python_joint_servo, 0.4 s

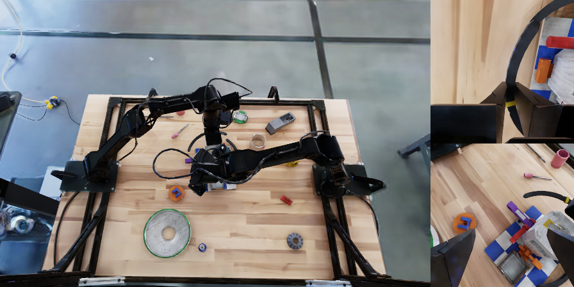R joints 11 119 105 -48 28 37, -9 50 173, 39 48 -79, 81 -58 5, 79. L joints 24 139 127 -77 -1 13, 185 25 73, 0 0 -100, -98 -18 0, 9. Camera -314 6 1024, 42 0 -91, 1 -100 1
right.servo_j([0.187, 2.069, 1.829, -0.841, 0.489, 0.654])
right.gripper.move(0.079)
left.servo_j([0.410, 2.433, 2.210, -1.341, -0.013, 0.222])
left.gripper.move(0.009)

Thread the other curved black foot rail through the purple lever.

right.gripper.move(0.080)
left.servo_j([0.412, 2.415, 2.125, -1.278, -0.012, 0.175])
left.gripper.move(0.000)
